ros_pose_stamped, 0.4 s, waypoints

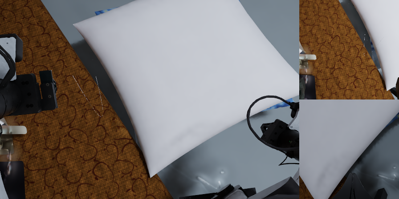R 192 -324 517, 57 16 -81, -41 -80 -45, 0. L 276 218 765, 50 -2 -87, -1 -100 1, 98. Camera 57 -4 1264, 32 -2 -95, -11 -99 -2
right_pose: {position: {x: 0.1915, y: -0.3242, z: 0.5172}, orientation: {x: -0.911, y: 0.273, z: -0.260, w: 0.167}}
right_gripper: {position: 0.0000}
left_pose: {position: {x: 0.2757, y: 0.2183, z: 0.7652}, orientation: {x: 0.967, y: -0.003, z: 0.256, w: 0.008}}
left_gripper: {position: 0.0982}

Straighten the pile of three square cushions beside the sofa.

right_pose: {position: {x: 0.1820, y: -0.3549, z: 0.3582}, orientation: {x: -0.817, y: 0.407, z: -0.299, w: 0.278}}
